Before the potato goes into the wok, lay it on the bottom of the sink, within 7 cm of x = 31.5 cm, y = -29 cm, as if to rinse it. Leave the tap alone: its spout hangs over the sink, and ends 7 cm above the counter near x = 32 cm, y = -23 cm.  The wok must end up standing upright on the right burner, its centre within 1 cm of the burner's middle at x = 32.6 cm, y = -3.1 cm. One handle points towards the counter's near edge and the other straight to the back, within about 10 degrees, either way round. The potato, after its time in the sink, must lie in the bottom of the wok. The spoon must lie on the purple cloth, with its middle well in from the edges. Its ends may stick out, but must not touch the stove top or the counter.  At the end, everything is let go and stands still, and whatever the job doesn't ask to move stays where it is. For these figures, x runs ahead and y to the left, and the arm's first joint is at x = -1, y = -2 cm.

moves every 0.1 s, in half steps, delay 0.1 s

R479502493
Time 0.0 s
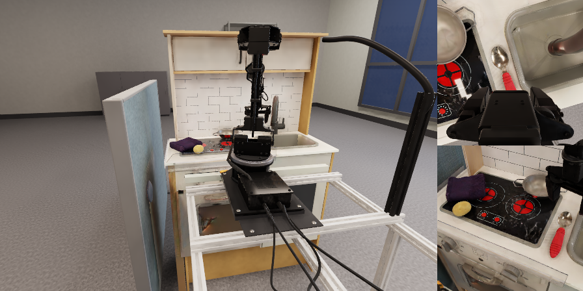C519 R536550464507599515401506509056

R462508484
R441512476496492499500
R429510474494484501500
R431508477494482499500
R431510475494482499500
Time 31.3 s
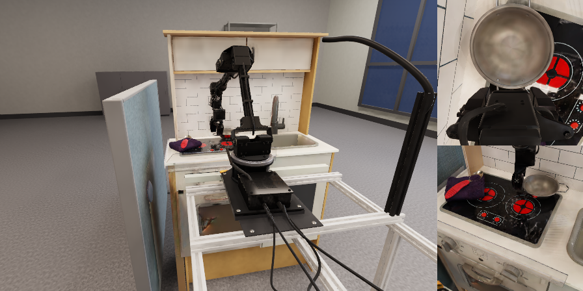C519 R496566483499600502454498589055

R491518492
R493514493
R495510493
R497504495
R494502497
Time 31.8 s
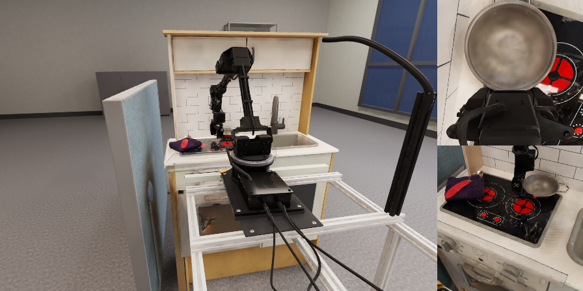C519 R496569482499600501455498589055

R496502497
R497502495
R497502495
R496500497
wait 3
R498500500500500500460
R500500500500500500460
R500500500500500500460
R500500498498500500463
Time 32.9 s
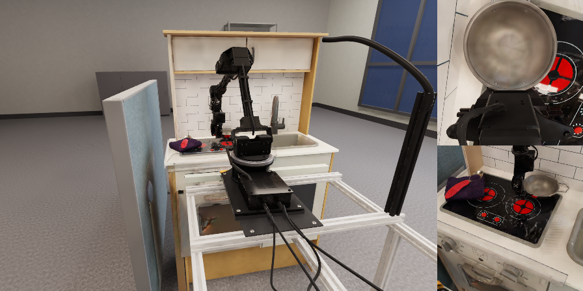C519 R496569482499600501455499589037

R500500500500500500463
R500500500500500500463
R500488500
R500478498
R498470502
R498466502
R500476502
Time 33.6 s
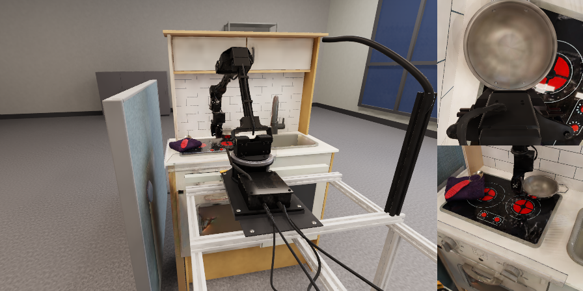C519 R496569481500600498455502589037

R499482506
R499486508
R499486506
R499486508
R499486506
R499490504
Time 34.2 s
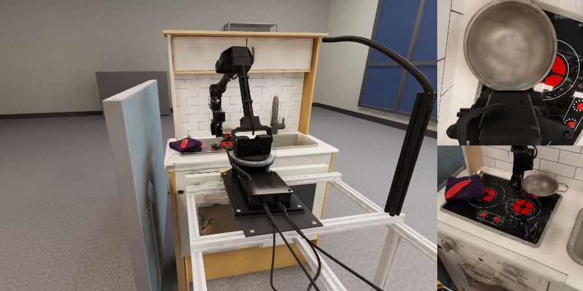C519 R496568481500600497455502589037

R500494502
hold
hold
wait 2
R504500488500484500490
R508500475500468500490
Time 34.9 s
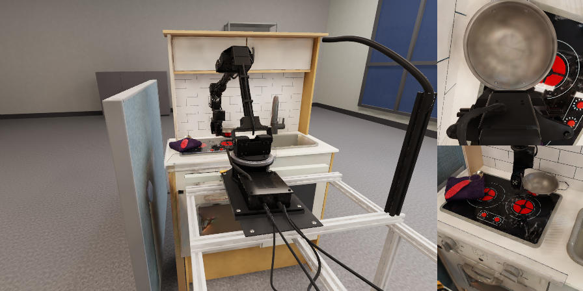C519 R496567481500600499454501589037

R509498469502464502490
R510504465500462500490
R513502468500464500490
R514500466500464500490
R514500466500462500490
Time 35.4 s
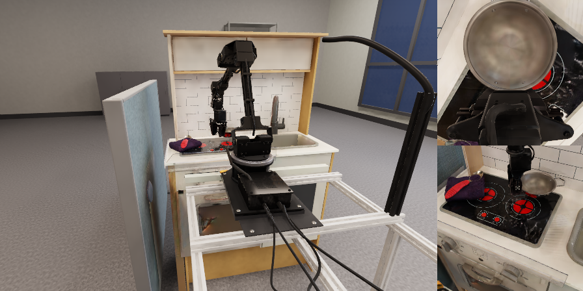C519 R498566473500600498428501569037

R515500470502464500490
R521502471500464500490
R521502469500464500490
R523502471502466502490
R523502471500464502490
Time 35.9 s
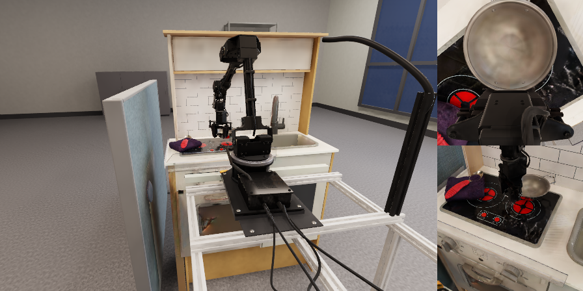C519 R500566465500600499408501538037

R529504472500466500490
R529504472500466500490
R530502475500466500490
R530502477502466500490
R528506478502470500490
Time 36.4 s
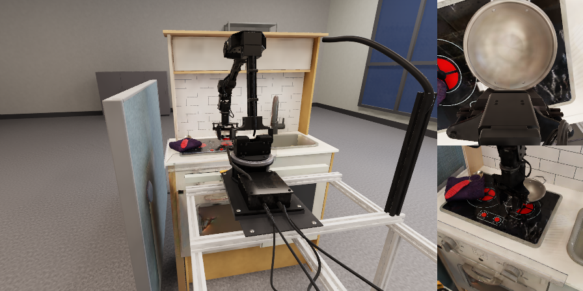C519 R505566458501600499400501504037

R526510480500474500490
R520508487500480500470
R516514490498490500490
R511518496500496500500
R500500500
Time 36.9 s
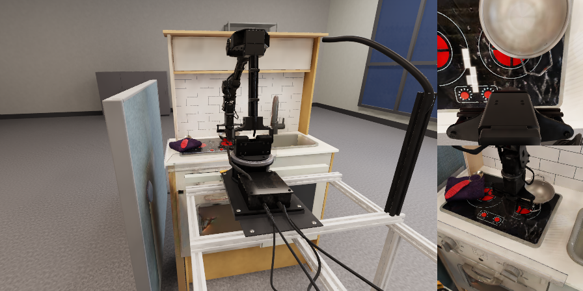C519 R508566456500600501401501484000

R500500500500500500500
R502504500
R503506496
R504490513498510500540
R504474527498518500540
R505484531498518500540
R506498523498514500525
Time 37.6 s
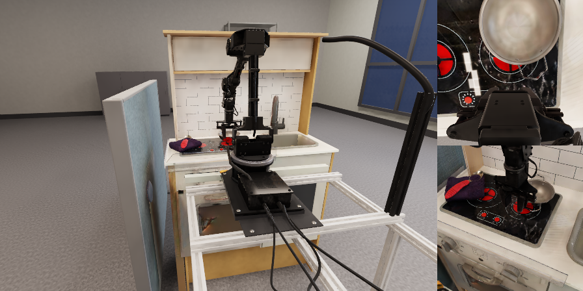C519 R508563459500600503401500490037

R507506517496510499512
R508510513496510499500
R508512511496510499500
R508510511496508499500
R510510512494508499500
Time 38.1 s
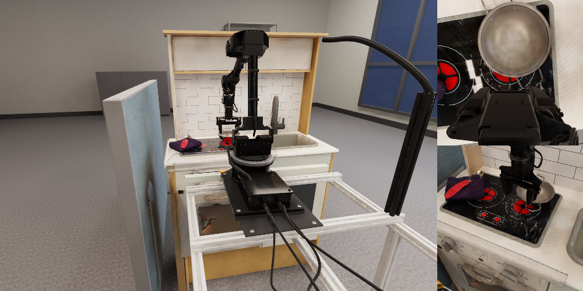C519 R508561464500600504400500497055

R507510507496506501500
R508512501
R508510499
R504510499
R504510499
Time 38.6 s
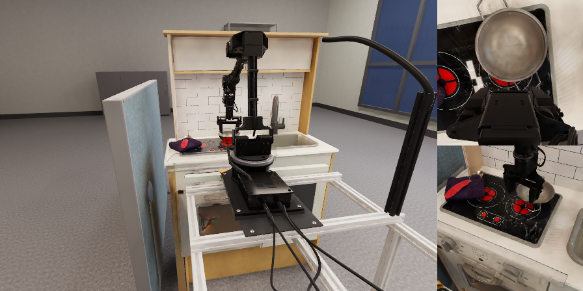C519 R508561466500600503400500499055

R504510499
R504508499
R502506498
hold
hold
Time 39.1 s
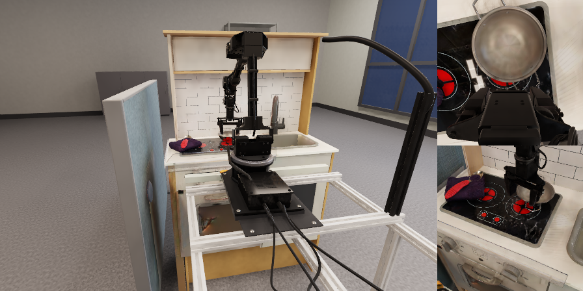C519 R509562465500600502400500501055

hold
R508504499498486500500
R518504501498470498500
R522506502500466498500
R522504502500466498500
R524506502500466500500
R524508502500466500500
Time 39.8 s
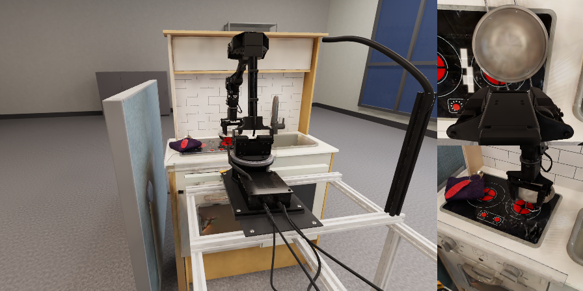C519 R512562465500600501403500474055

R518514501500472498500
R512518502500474498500
R506522499500484498500
R505522497
R503518496
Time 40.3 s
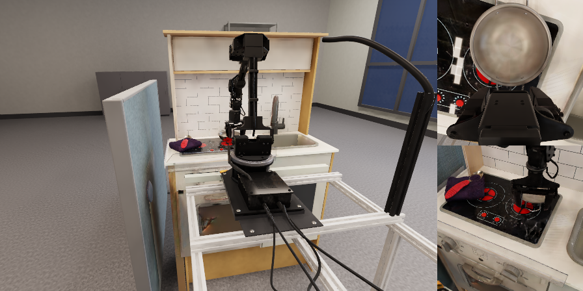C519 R515566466500600502411501455055

R502516498
R500518498
R501518496
R503512496
R503506496
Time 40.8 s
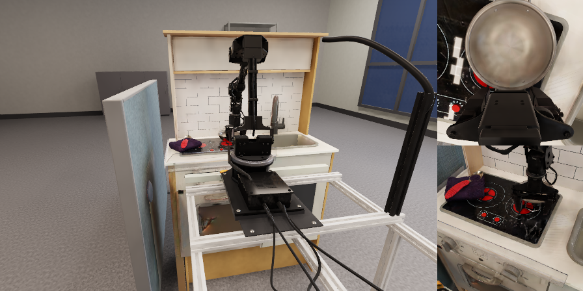C519 R515569466500600502411501455055

R503502496
hold
hold
hold
hold
hold
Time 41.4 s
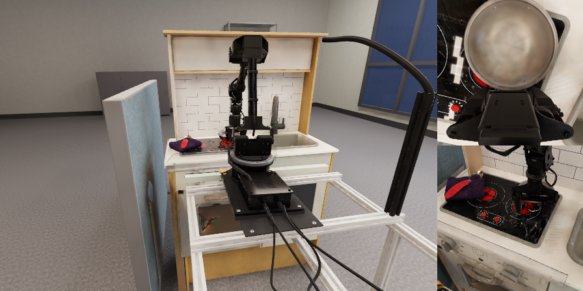C519 R515570466500600502411501455055

hold
R500500500500500500460
R500500500500500500460
R500500500500498500460
R500500500500500500464
R500500500500500500464
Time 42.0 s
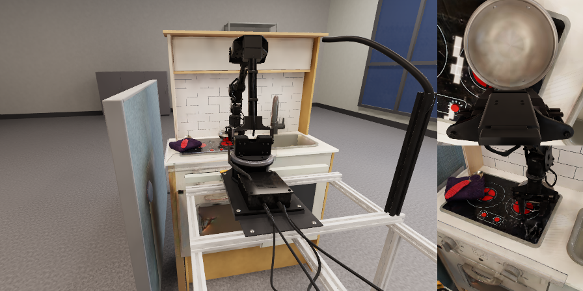C519 R515570466500600502411501455037

R500500502500500500464
R500490500
R500476500
R500468502
R500468502
R499476504
R499484506
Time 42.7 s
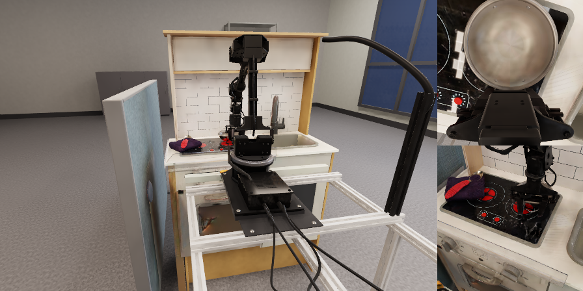C519 R516568464501600498411500455037

R499490506
R499490508
R499490506
R499490506
R499492504
R497494504
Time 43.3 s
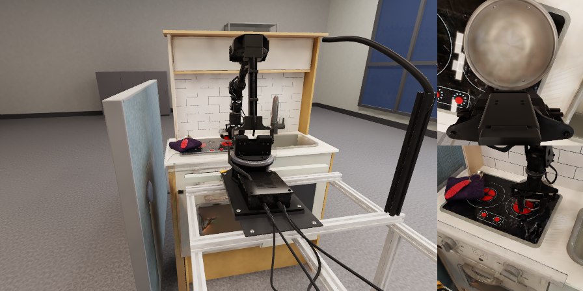C519 R516567464501600499411500455037

hold
hold
hold
R489498482500512500490
R478500462500522500490
R471500457502522500490
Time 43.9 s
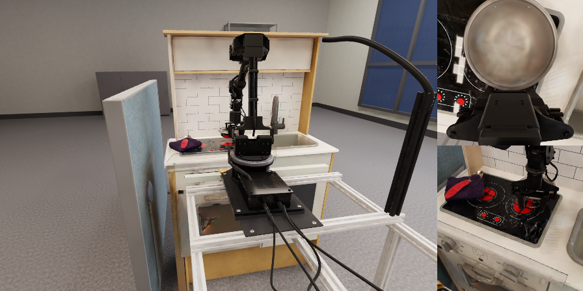C519 R515566464500600500408500461037

R468502458502518500490
R471500465502514500490
R478502472502510500490
R484512483500506500490
R491518490500504500490
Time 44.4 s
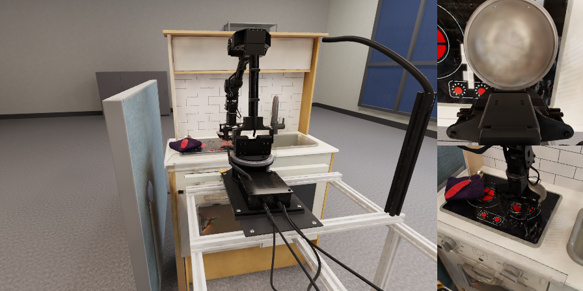C519 R510566455500600500403500477037

R495520493
R495524491498502500490
R495524493498504500490
R495524491
R495520491496502499490
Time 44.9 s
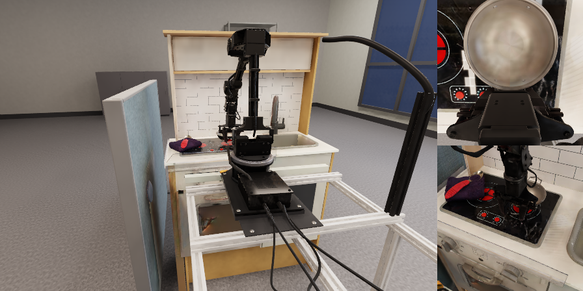C519 R510567456500600503402500481037

R497516491
R497512493
R497510493
R497510493
R497512493
R497508495
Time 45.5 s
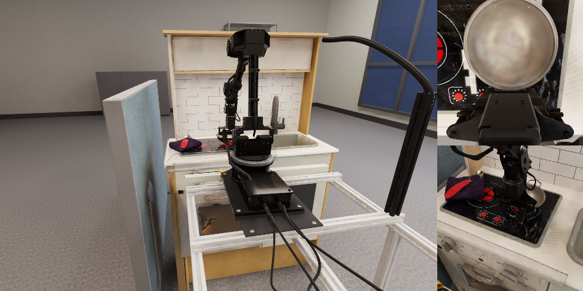C519 R509569455500600502402500482037

R498504498
hold
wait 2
R500498500500500500520
R500496500500500500520
R500474498500500500517
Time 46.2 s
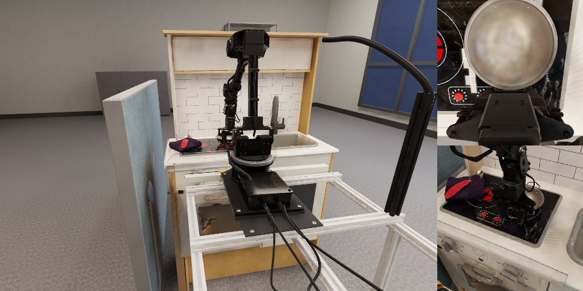C519 R509569455500600502402500482045

R500452498
R532438503502510500500
R562428506504518501500
R579452511506520501500
R586480510506520501500
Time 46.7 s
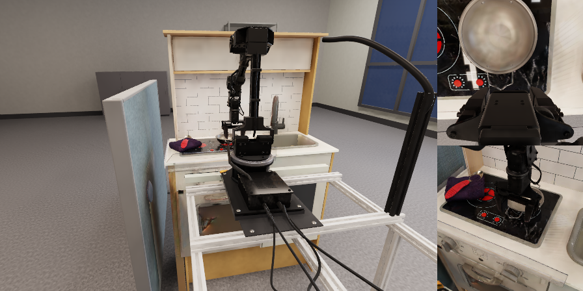C519 R515561453500600499401500486055

R586494504502520500500
R562492504502516500500
R562494506502516500500
R572496506502514500500
R585498504502518502500
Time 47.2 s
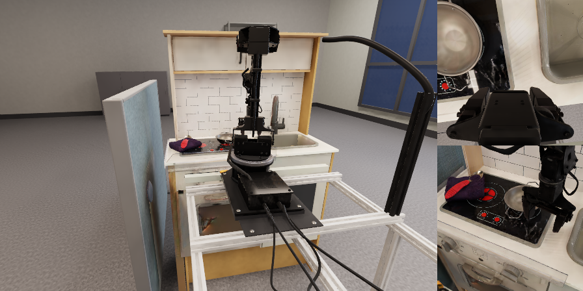C519 R530559455501600501400501497055

R562496502500514502500
R558500503500514502500
R568502507500516502500
R582504507500518502500
R561502502500514502500
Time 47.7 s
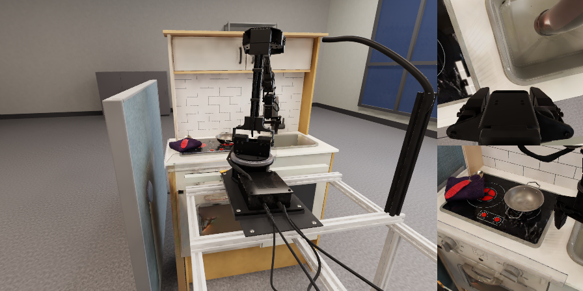C519 R546559457502600503400502506055

R558504503500516502500
R567504509500514502500
R579508513500516502500
R556508505498514502500
R555510509500514502500
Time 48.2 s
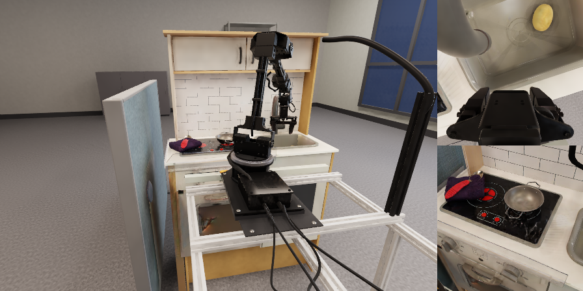C519 R561560460503600502401502516055

R564510518500514502500
R575512522500516502500
R551512510499512504500
R537518524499512504500
R535522546500514502500
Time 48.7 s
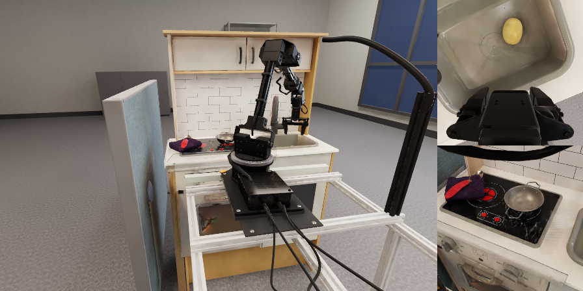C519 R574562465503600502403502525055

R535530558500516502500
R521524536497510504500
R509528534497508504500
R505528543500510502500
R503530543500510502500
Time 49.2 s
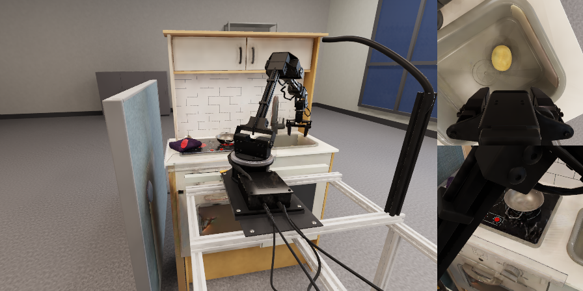C519 R581568476503600502407502536055

R498528538500506502500
R497520528
R499518518500502502500
R498518512
R499516508
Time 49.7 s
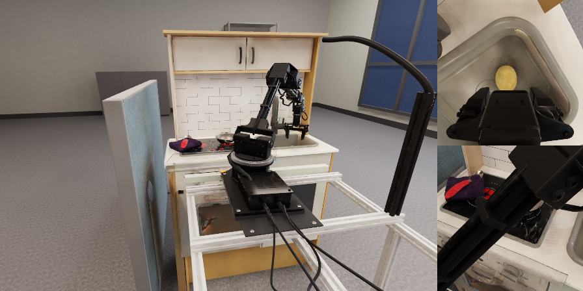C519 R582573483502600502408501540055

R499514508
R498512510
R498512510
R498510510
R499506506
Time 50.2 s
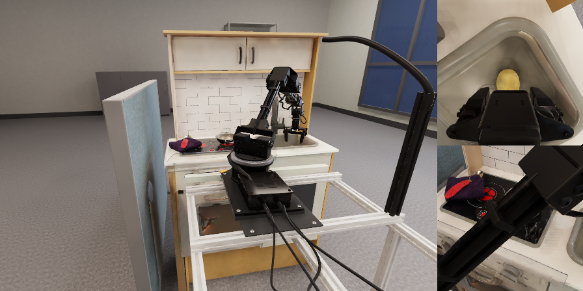C519 R581577484501600501408501540055

R499500504
R501498504
R499498504
R499496504
hold
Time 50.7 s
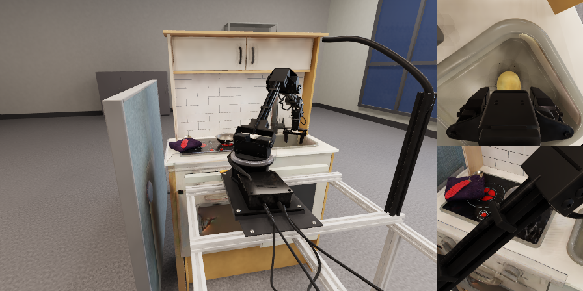C519 R581578484501600501408501540055

hold
hold
hold
R498516500500502500500
R496530499
R497536495498502502500
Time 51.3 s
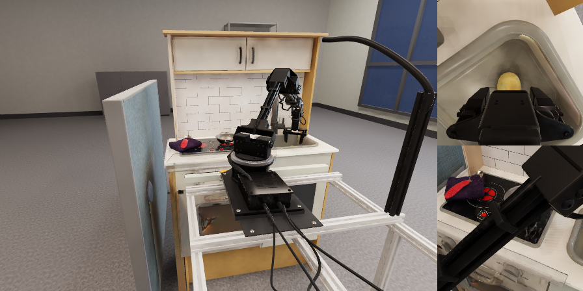C519 R581579485501600502409501541055

R497522495
R498518498
R498518500
R496520497
R499518496
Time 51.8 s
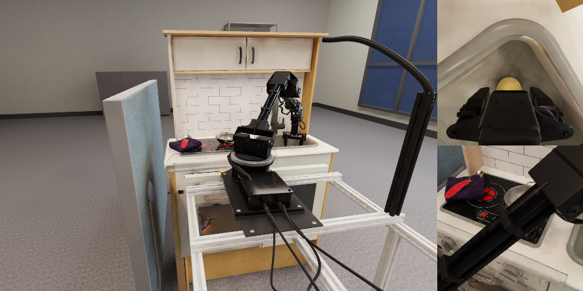C519 R581584485501600502409501541055

R499518496
R497520495
R495518495
R497510495
R498504498
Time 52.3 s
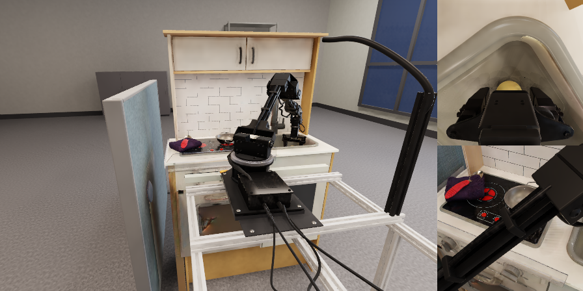C519 R581587485502600502409501541055

R496504497
R496506497
R499506496
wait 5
R498500500500502500494
R500500500500502500494
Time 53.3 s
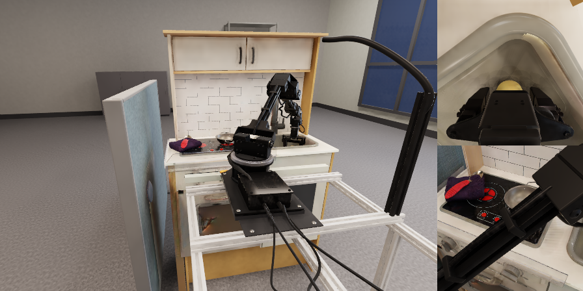C519 R581587485501600501409501542054

R500500500500500500487
R500498500500500498487
R500498502500500500487
R500498502500500500487
R502498500502500498487
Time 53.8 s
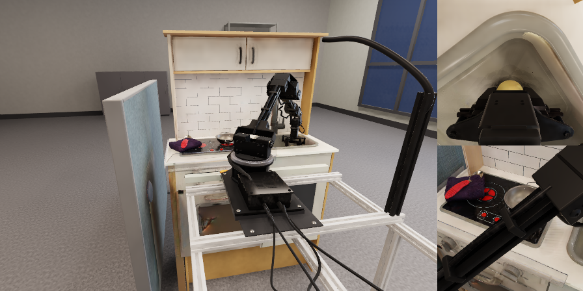C519 R581588485501600501409501542036

R500500500500500500487
R500498500500500500487
R502498500500500500494
R500498500500500500494
R500484500500500500494
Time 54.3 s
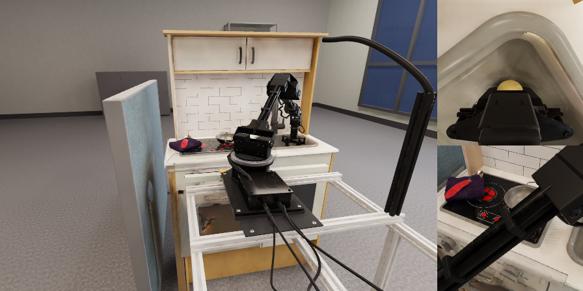C519 R581588485501600502409501542034

R502468500500500500504
R502448500
R500432500
R503430505
R503442505
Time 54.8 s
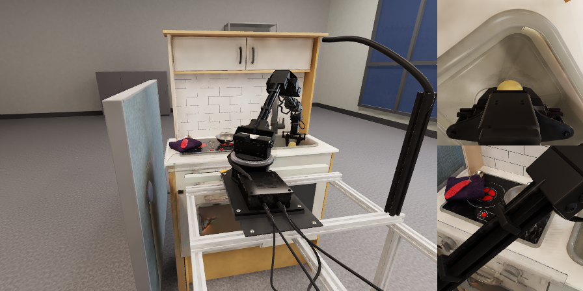C519 R580581483500600499409500542034

R501466504
R501482504
R502490502
R502490502
R501490504
R502492502
R502494500
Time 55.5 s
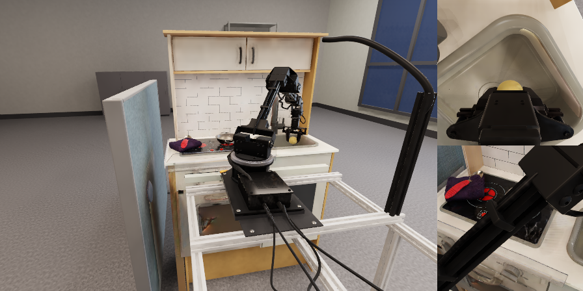C519 R580576484500600499409500542034

R502496500
hold
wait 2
R500478486
R501460472
R501452454
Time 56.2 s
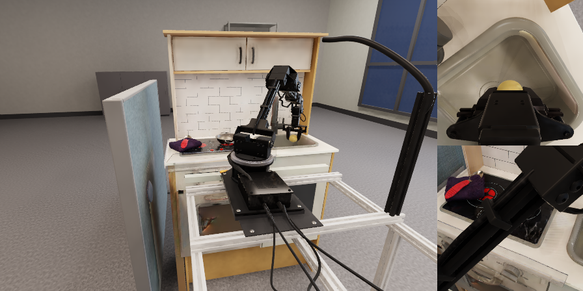C519 R580573483501600501409500542034

R499462433
R500468427
R508474451
R493480456
R470484448
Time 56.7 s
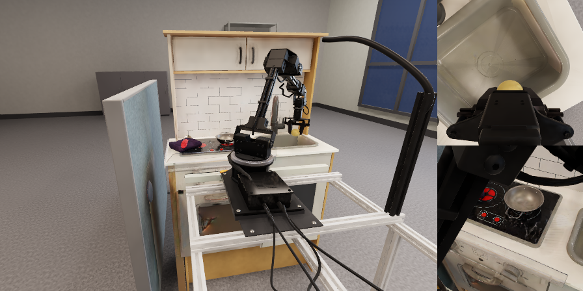C519 R577564471500600499409500541034

R461478441
R476480464
R465488476
R444496481
R431494479
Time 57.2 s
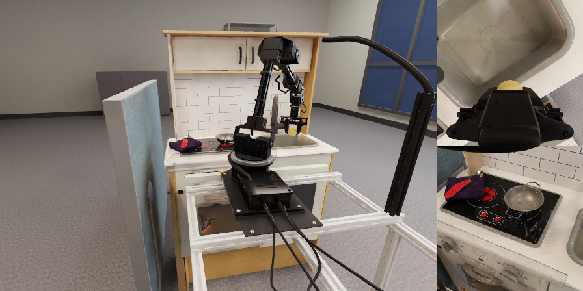C519 R569561460500600499409500542034

R447494489
R446494493
R434498493
R422498493
R446496497
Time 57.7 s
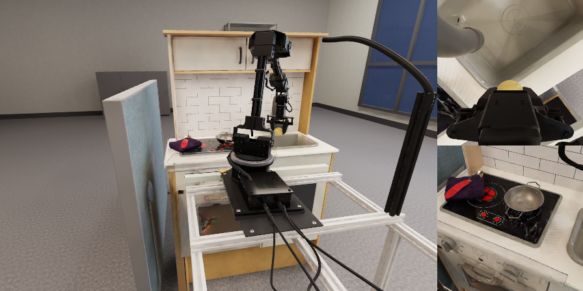C519 R554559458500600499410500544034

R447498503
R436502510
R423502512
R444502509
R445502513
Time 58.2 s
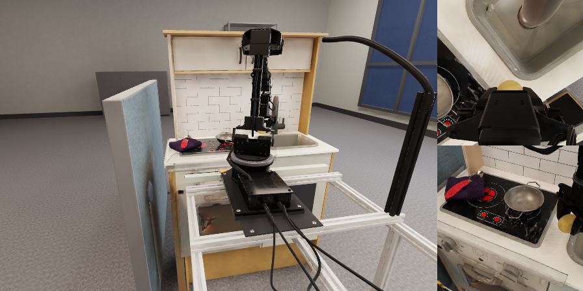C519 R539558460499600499410500543034

R436504518
R425504522
R445506515
R448504518
R440504523
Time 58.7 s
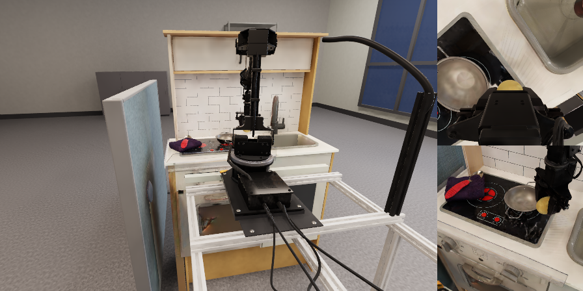C519 R525557463499600502410498543034

R427508525
R447510516
R458528511
R462540512
R462544510
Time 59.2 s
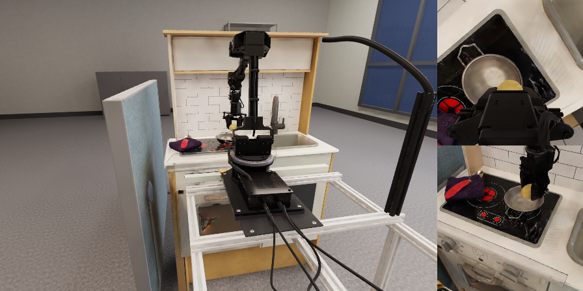C519 R512558468498600501410498543034

R468538511
R478528509
R489526504
R498528502
R500528500
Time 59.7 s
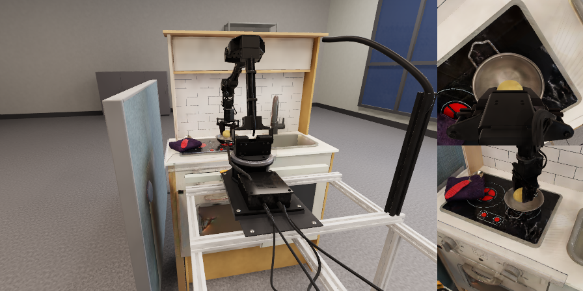C519 R507564470498600500409498542034

R502526498
R502526498
R502526498
R500526498
R503522496
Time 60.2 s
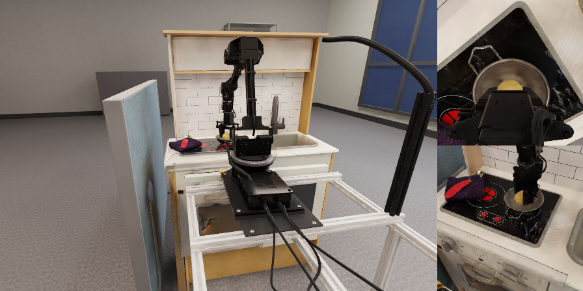C519 R506568471498600502410497543034

R503514496
R503512496
R503512494
R501512494
R503510496
R501508496
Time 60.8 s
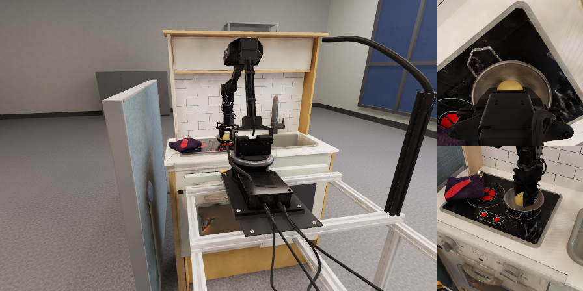C519 R506569471498600502410498543034

R503506496
R500504498
hold
hold
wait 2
R500496500502500498514
